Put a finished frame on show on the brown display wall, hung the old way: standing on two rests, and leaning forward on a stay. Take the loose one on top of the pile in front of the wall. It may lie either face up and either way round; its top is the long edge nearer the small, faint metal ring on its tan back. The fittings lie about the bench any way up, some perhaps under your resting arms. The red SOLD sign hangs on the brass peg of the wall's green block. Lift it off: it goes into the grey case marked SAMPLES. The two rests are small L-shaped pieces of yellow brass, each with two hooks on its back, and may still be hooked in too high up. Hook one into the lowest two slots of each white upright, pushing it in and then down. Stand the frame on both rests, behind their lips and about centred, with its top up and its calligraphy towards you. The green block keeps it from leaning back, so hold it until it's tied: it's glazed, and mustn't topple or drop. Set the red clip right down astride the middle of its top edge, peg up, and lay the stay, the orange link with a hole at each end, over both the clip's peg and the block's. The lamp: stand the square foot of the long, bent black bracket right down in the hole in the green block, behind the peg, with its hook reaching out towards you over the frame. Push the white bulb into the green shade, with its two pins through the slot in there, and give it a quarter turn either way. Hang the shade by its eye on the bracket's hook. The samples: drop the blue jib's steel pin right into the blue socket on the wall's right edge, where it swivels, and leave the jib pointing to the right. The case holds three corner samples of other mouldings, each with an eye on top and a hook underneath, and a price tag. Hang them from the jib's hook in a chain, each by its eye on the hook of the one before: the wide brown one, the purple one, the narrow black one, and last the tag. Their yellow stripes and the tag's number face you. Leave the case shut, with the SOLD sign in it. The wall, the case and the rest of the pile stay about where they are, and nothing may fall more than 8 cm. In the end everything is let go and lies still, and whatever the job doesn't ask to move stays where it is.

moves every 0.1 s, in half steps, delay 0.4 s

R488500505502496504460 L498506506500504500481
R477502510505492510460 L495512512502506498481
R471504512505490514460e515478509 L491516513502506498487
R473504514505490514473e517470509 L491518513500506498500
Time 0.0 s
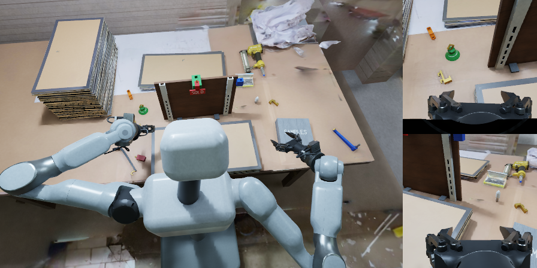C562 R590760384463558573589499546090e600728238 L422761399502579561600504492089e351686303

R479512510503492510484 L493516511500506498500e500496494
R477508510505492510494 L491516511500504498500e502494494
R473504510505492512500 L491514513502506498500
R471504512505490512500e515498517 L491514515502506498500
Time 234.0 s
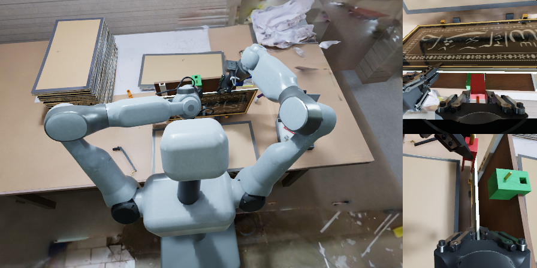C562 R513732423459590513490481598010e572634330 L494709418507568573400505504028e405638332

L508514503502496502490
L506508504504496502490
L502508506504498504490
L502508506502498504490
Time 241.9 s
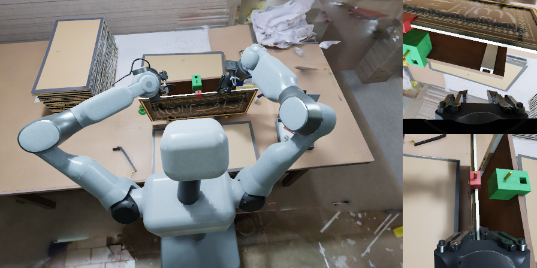C562 R513732423459590513490481598010e572634330 L452709439508571570403523487038e379652326

L456516523496498496500
L458518525496498496500
L450528528494500494500
L430534535494496494500
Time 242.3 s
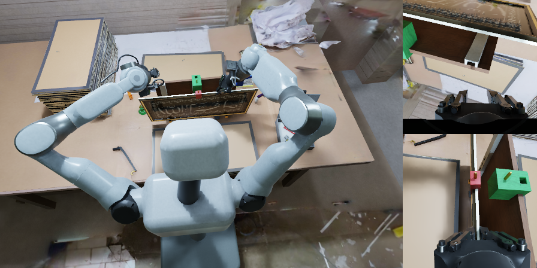C562 R513732423459590513490481598010e572634330 L443712444511573567404526487038e374656325

L456522523
L460524523496498498500
L450532528496500498500
L432542533494496496500e494514506
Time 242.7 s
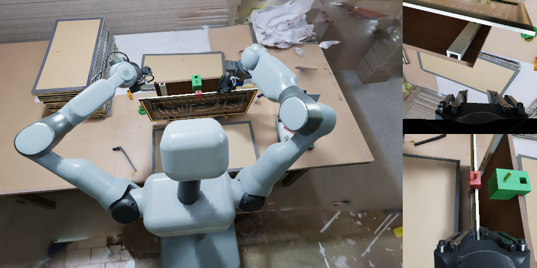C562 R513732423459590513490481598010e572634330 L434716449514575564406529486038e371660325

L457528519496496498500e500504504
L459528521496498500500
L456540525496500500500
L438552531494496500500
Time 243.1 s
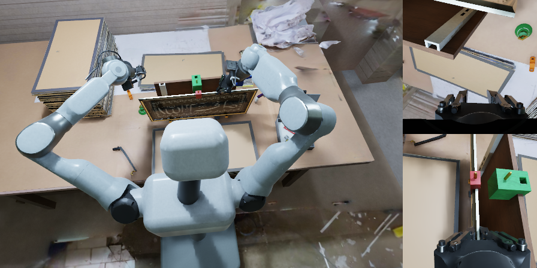C562 R513732423459590513490481598010e572634330 L426721454516577562406531485038e369664327

L459534519
L461532519496496500500
L456542525
L444556528494498502500
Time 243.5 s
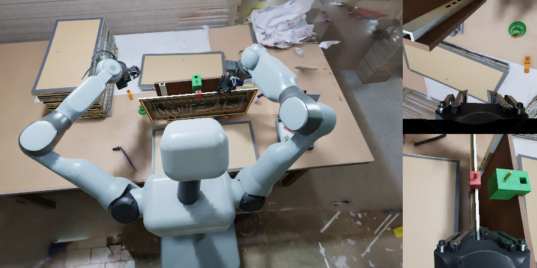C562 R513732423459590513490481598010e572634330 L418728459516579560407532483038e369666328

L461538515e509498513
L465536517498496502500e513496515
L462546523498496504500
L448564526494496506500
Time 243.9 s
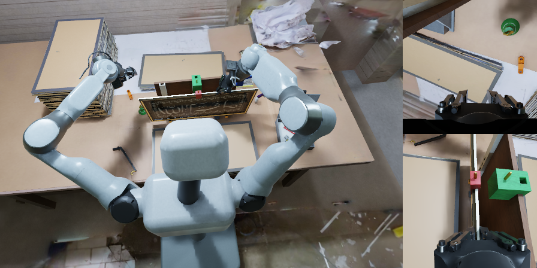C562 R513732423459590513490481598010e572634330 L410735463516580558407532482038e369669331

L467542515496498504500
L469540514498496504500
L463552521498496506500
L455568521497496508500e519510533
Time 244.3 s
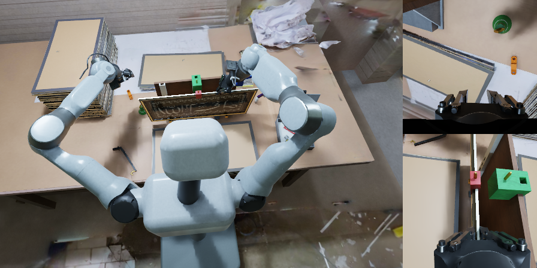C562 R513732423459590513490481598010e572634330 L404743467514581557407530480038e370670335

L471542514498496506500e518500521
L471542512499496508500
L469556518499496508500
L463574517497494510500
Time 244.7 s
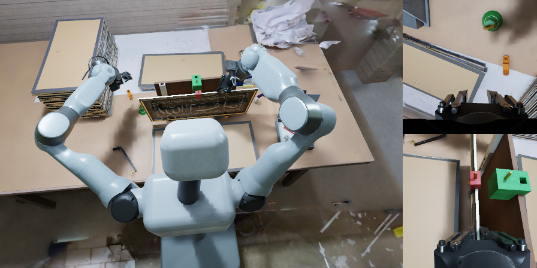C562 R513732423459590513490481598010e572634330 L398753471511582556407528478038e372673339

L475546510499496508500
L481546509499496508500
L475558518501494512500e525514532
L471578514499494514500e529522538
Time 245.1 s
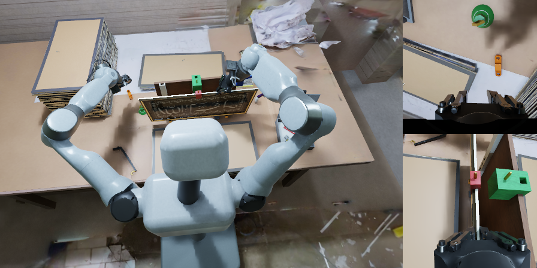C562 R513732423459590513490481598010e572634330 L392762475506583555406523475038e375675344

L478548506499496508500
L482548505499494510500
L483560513501492516500
L488576507499494516500
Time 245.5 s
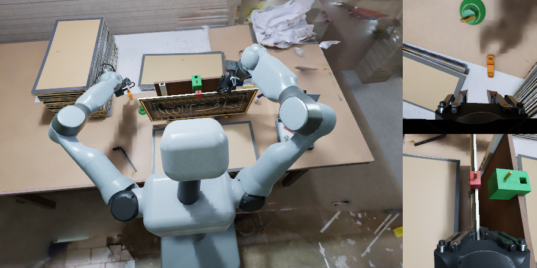C562 R513732423459590513490481598010e572634330 L389773478498583556406517472038e378678350

L486552503501494510500
L484538503501494510500
L488538505501496510500
L492540503499496510500
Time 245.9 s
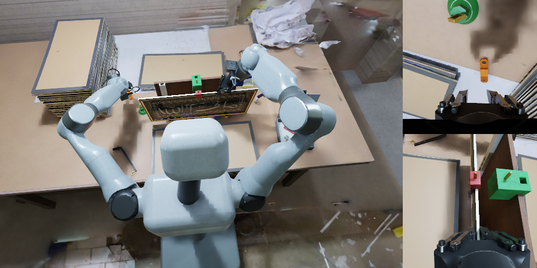C562 R513732423459590513490481598010e572634330 L386783481490582556406510468038e382683355

L488534501499496508500
L492526503500496506500
L490522501500496506500
L494520498
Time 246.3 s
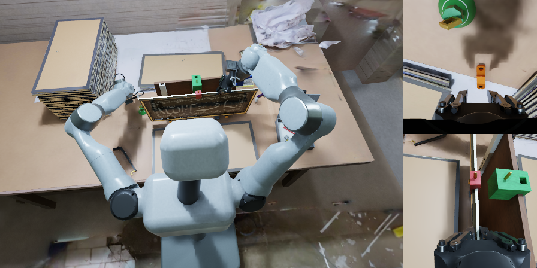C562 R513732423459590513490481598010e572634330 L384791482483580557407505465038e386687359

L492516499
L490514499500498504500e513504509
L494514500e515504509
L496514500498500504500
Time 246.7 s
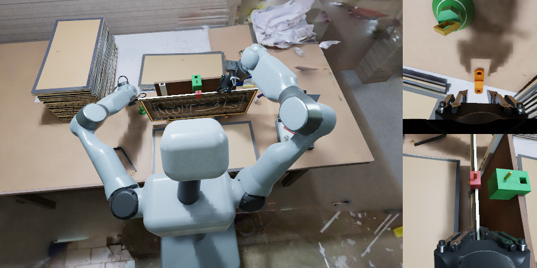C562 R513732423459590513490481598010e572634330 L384795483479580557407502463038e388690362

L492512501500498504500
L494510498
L496508496
L496506496
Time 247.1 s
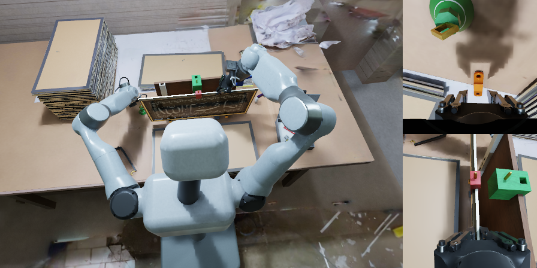C562 R513732423459590513490481598010e572634330 L383798483477579557407501462038e390691363

L496506496
L498506498
L498502498
hold
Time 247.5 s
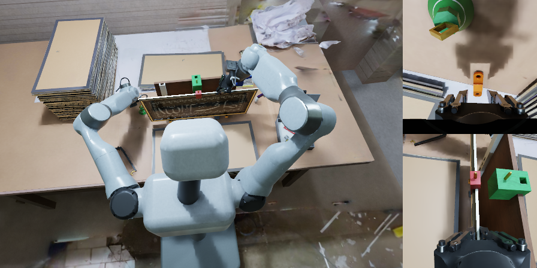C562 R513732423459590513490481598010e572634330 L383798483476578557408500462038e390691363

hold
hold
R502500498 L496506504
R502502498 L497510508
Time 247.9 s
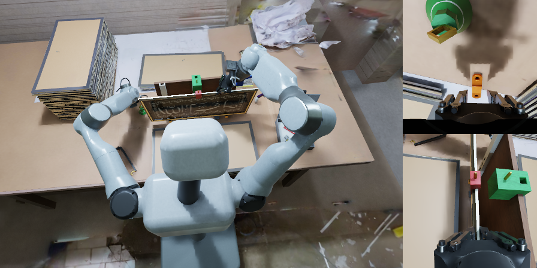C562 R513732423459590513490481598010e572634330 L383799483476579557408499461038e390692364

R502502498502500500490 L497514510
R500502498 L499512510
R500502498 L499510510500502500500
R502502498 L501510510
L500508506
L500508506
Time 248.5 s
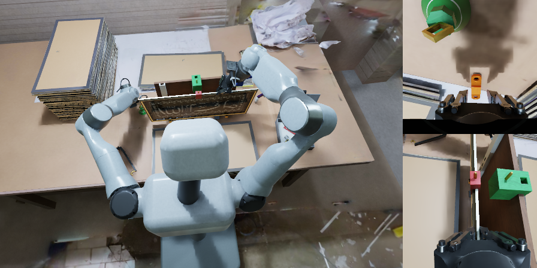C562 R513732422459590514490480598010e572634329 L381801484475579557408499461038e391694365

L502508506
L500508506
L501508508
L501508508
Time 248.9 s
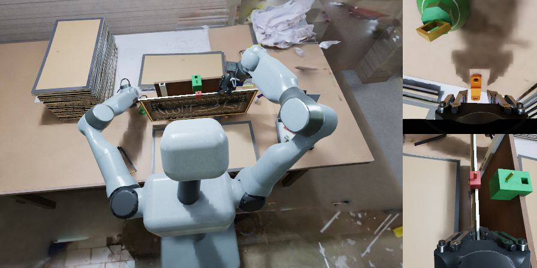C562 R513732422459590514490480597010e573634329 L381803486475578557408499462038e392696365

L503508508
L503508508
L503506508
L502506506
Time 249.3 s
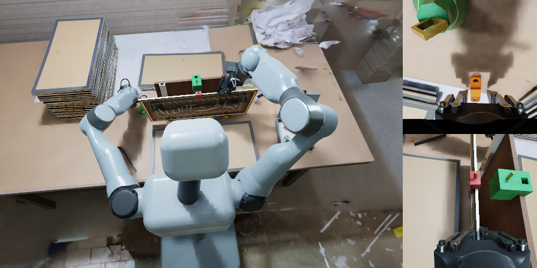C562 R513732422459590514490480597010e573634329 L380804487475578557408498462038e393698366

L502506506
L504506504
L504502504
L504502502
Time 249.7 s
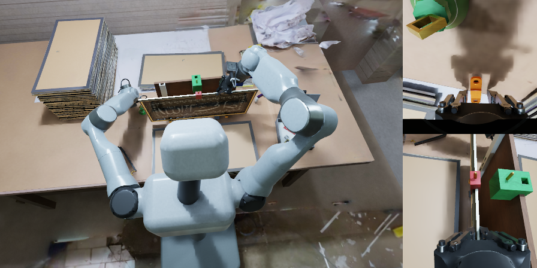C562 R513732422459590514490480597010e573634329 L380806488475578557408498462038e394699367

L504502502
L506502502
L506502502
L504502500
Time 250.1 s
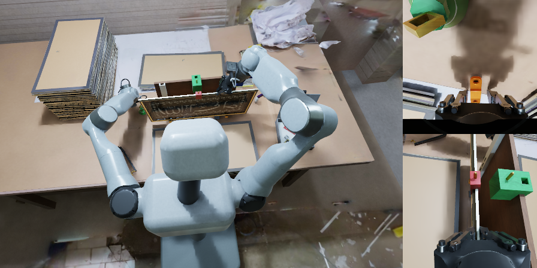C562 R513732422459590514490480597010e573634329 L379806488475578557408498462038e394700367

hold
L502502500500500500462
L502502500500500500462
L500500500500500500475
L500500498500500502481
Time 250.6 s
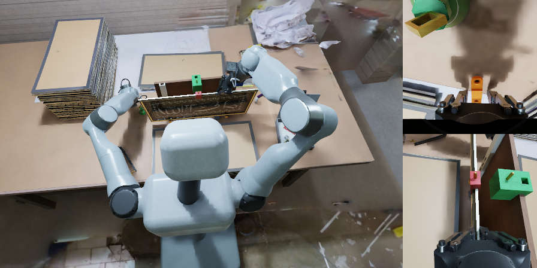C562 R513732422459590514490480597010e573634329 L380806489475578557408499462038e394700367

L500500498500500502481
L500500500498500500481
hold
hold
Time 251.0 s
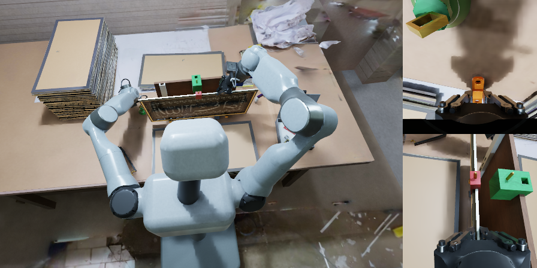C562 R513732422459590514490480597010e573634329 L380806489475578557408499462020e394700367

hold
hold
L502456500500502498490
L506410500
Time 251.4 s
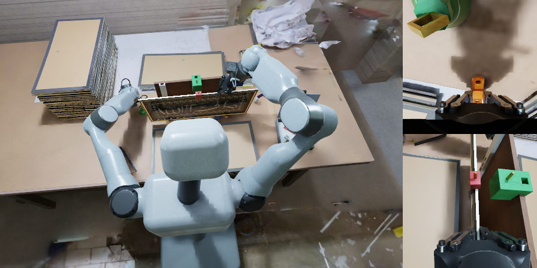C562 R513732422459590514490480597010e573634329 L380806489475579557407498462020e394700367

L519382507505508490490
L541390507505514482490
L546398500502516480490e481430467
L554394504504516480490e490434469
L552398494503512486490
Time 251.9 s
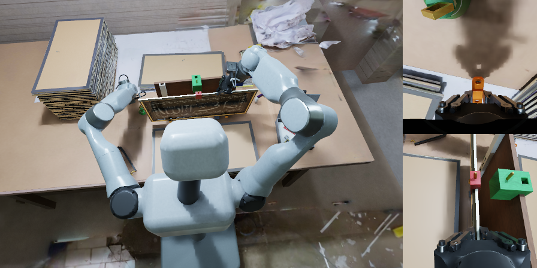C562 R513732422459590514490480597010e573634329 L382795488478579557407500464020e392693365

L555404488501508488490
L569408487501508490490
L571408485502508494490
L573414478500504496490
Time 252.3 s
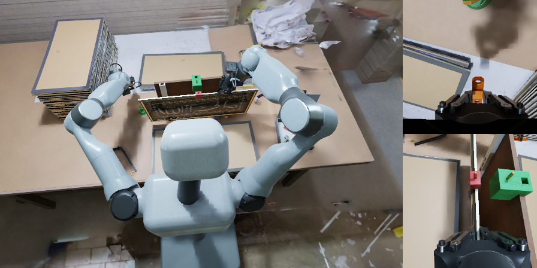C562 R513732422459590514490480597010e573634329 L392774488496580560404514474020e388679358

L574414476500502496490
L582418472
L580422470e534440477
L586426467498502502490e545438479
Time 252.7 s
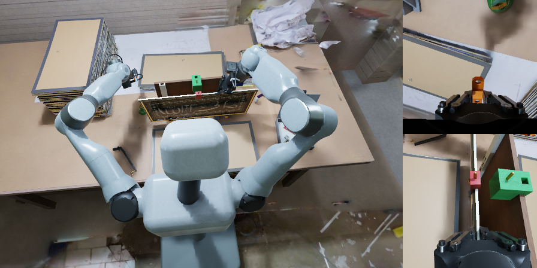C562 R513732422459590514490480597010e573634329 L405757484503580560404520478020e388669352

L577430464498500506490
L581434462498498506490
L587436459498498506490
L577444464
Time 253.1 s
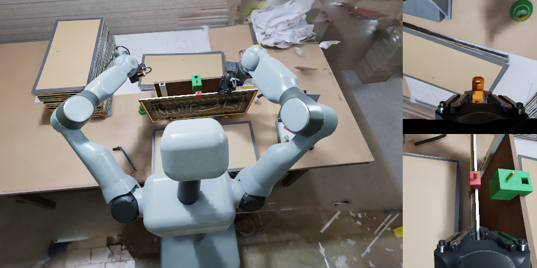C562 R513732422459590514490480597010e573634329 L421741478505581559405521479020e393658348

L562456469500500504490
L556462470498498506490
L539474483
L537474481e504496496
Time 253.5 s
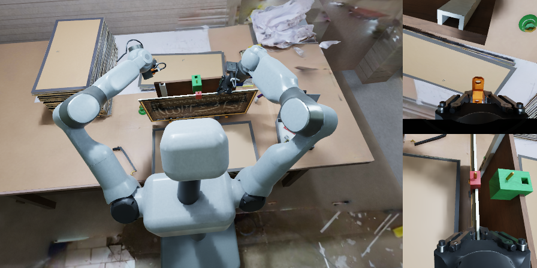C562 R513732422459590514490480597010e573634329 L437729470500582557404517476020e401649344

L544472471500498504490e506494496
L566464465
L543476481
L535478481500500504490
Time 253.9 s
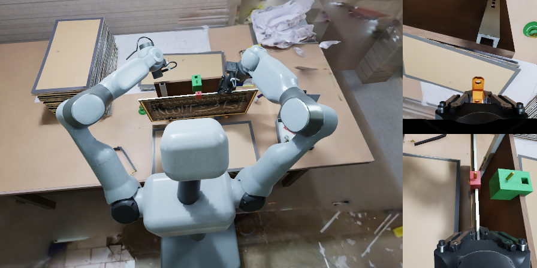C562 R513732422459590514490480597010e573634329 L447723465497582557404514475020e407644342

L546476470
L566466465502502504490e514494499
L537476479e492508507
L540484477500504502490
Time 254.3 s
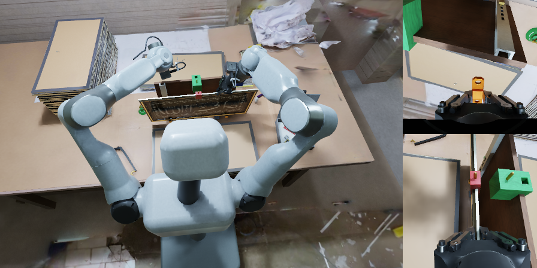C562 R513732422459590514490480597010e573634329 L455719459495583556404512474020e409643341

L546480468
L563472459502504502490
L536480477e500504504
L536484475502502502490e495508508
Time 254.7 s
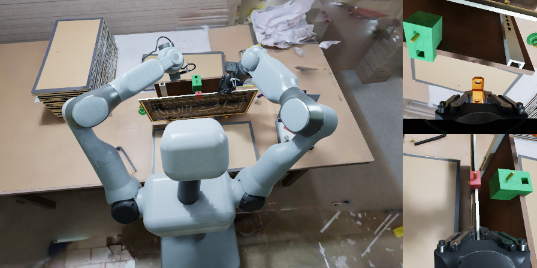C562 R513732422459590514490480597010e573634329 L464715454493582556404509474020e412642341

L547486464502504500490
L565480455502508500490
L536486473
L534488473504506500490
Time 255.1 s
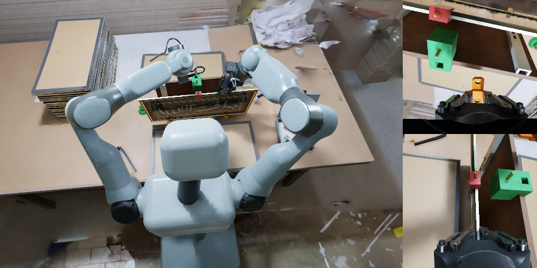C562 R513732422459590514490480597010e573634329 L473711448492582557403508476020e415640340

L541488465506508498490e490502499
L551486460506510498490e490504501
L538492469504508498490
L528502476502508498490
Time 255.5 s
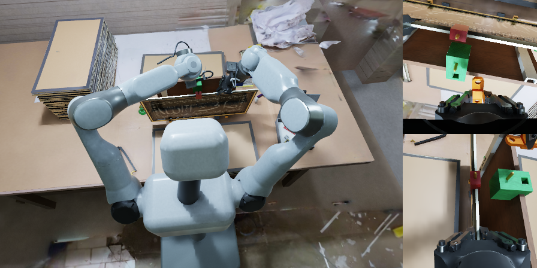C562 R513732422459590514490480597010e573634329 L482709441494581558403508479020e416639340

L523506482504506498490
L517506485504506498490
L515504487502506500490e489510509
L511500491e489512513
